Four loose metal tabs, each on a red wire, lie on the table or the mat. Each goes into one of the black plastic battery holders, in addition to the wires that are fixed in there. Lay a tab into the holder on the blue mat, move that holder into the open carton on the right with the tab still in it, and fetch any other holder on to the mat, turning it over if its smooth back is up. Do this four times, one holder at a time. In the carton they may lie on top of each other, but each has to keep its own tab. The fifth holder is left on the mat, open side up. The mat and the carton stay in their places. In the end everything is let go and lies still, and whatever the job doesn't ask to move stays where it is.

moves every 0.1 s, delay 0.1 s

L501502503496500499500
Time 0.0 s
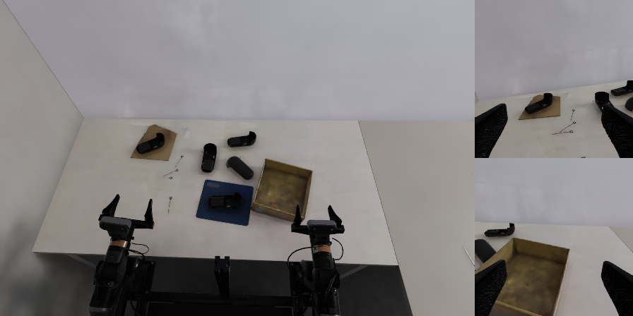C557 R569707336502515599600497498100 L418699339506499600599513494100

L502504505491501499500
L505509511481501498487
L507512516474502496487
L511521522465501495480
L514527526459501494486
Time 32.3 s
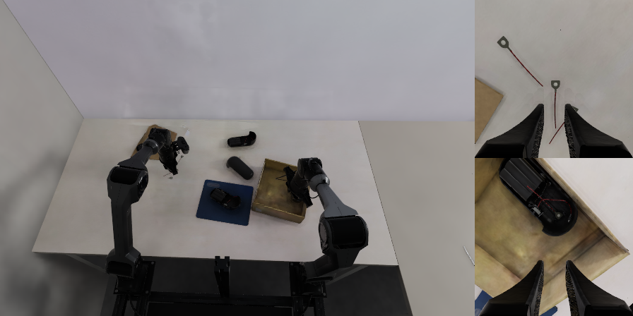C557 R560733358499599511543511411022 L435753401501600504548503412021

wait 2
L499507499
L498514498
L498520497
L498524498
L499522500
L499518501
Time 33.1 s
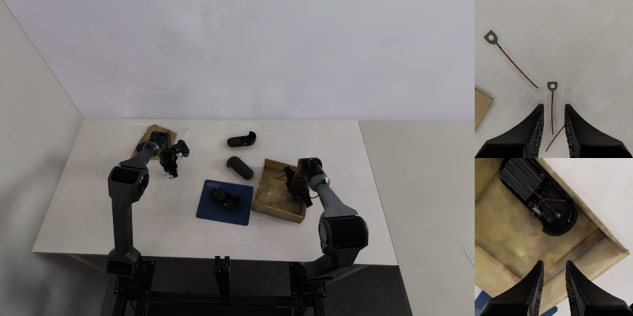C557 R560733358499599511543511411022 L434759399500600502548502412021

L499511501
L500507501
L500505500
L500505500
L500505501
L500505501
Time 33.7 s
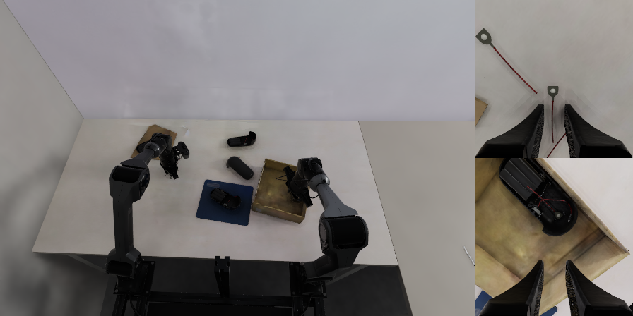C557 R560733358499599511543511411022 L434761399500600503548502412021

L499505500
L499504499
L499504499
L499504499
L499504499
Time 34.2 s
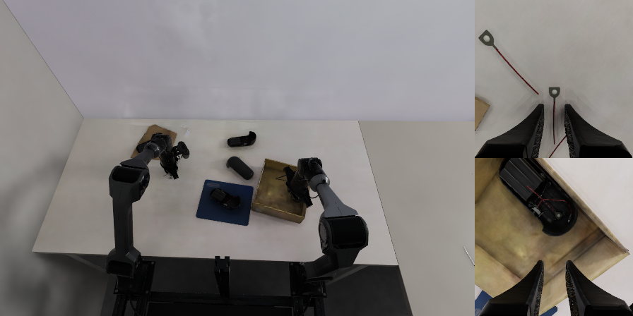C557 R560733358499599511543511411022 L434761400501600504548503412021

L499503499499500500489
L499502499499500500489
L499502499499500500486
L499502499499500500491
L499502499
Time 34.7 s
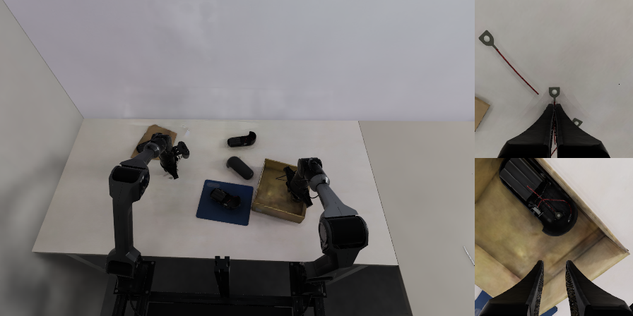C557 R560733358499599511543511411022 L434761400501600504548503412000

L499503499
L501496498
L503490497
L507479494
L511467493
L511463493
L511465496
L508474499
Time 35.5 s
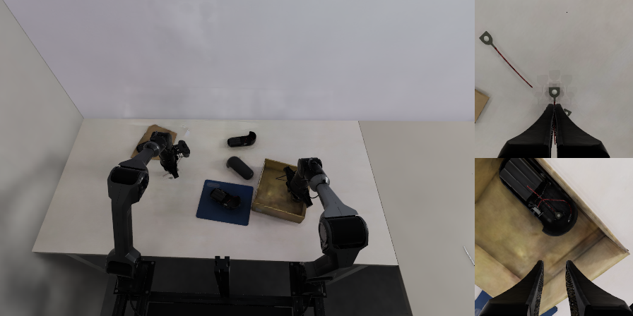C557 R560733358499599511543511411022 L436755398501600502548501412000

L506482500
L505486500
L504487500
L504487501
L504487501
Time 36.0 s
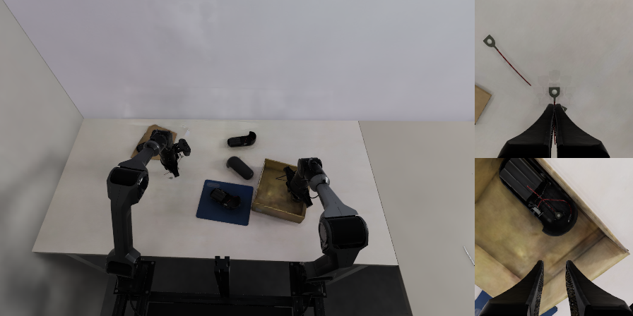C557 R560733358499599511543511411022 L436753397501600502548501412000

L504489501
L502493501
L501497500
hold
hold
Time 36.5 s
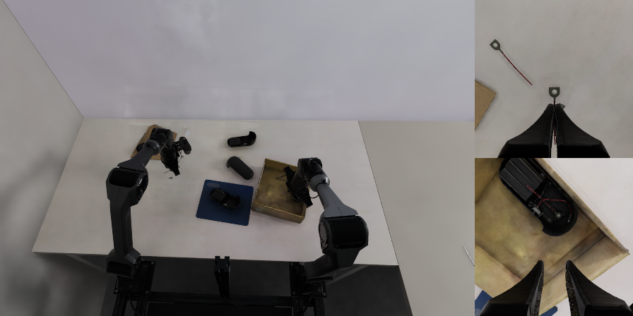C557 R560733358499599511543511411022 L437750398501600503548502412000

hold
L506499496500503500500
L513499493500506501500
L527498484499513501500
L537499476498519501500
L550498468498526502500
L558497464498531502500
